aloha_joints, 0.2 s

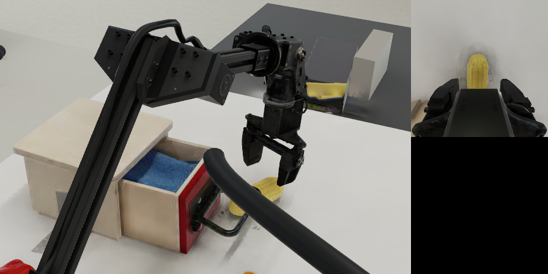R joints -5 43 -26 1 77 17, 429 -29 64, -8 3 -100, -36 -93 0, 56. Camera -192 -254 525, 75 39 -54, 46 -89 0
[-0.081, 0.745, -0.448, 0.010, 1.351, 0.292, 1.00]

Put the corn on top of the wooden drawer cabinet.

[-0.075, 0.767, -0.422, 0.012, 1.307, 0.303, 1.00]
